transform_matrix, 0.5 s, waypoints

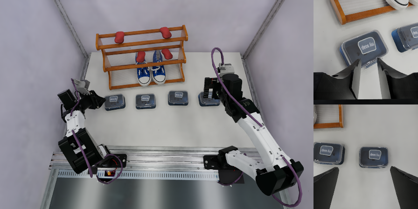R 311 -239 244, 87 4 -50, 7 -100 4, 94. L 309 353 126, 81 -41 -42, -26 -89 37, 30. Camera -163 29 960, 47 2 -88, 2 -100 -1
right matrix: 0.493 0.067 0.868 0.311 0.064 -0.997 0.040 -0.239 0.868 0.036 -0.496 0.244; gripper: 0.094
left matrix: 0.529 -0.258 0.808 0.309 0.190 -0.892 -0.410 0.353 0.827 0.371 -0.423 0.126; gripper: 0.030

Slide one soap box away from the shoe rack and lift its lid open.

right matrix: 0.440 0.280 0.853 0.320 0.136 -0.960 0.245 -0.166 0.887 0.008 -0.461 0.226
left matrix: 0.528 -0.524 0.668 0.328 0.011 -0.782 -0.623 0.385 0.849 0.336 -0.407 0.088; gripper: 0.000
